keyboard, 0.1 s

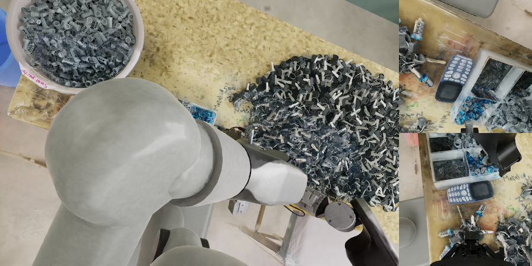R 291 716 -67, -54 75 39, 51 -8 85, 0. L 185 699 36, -18 92 36, -98 -15 -11, 11. Camera 804, 19 98 4, 98 -19 0

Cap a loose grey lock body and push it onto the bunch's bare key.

L> a2 f5 s1 e1 x11
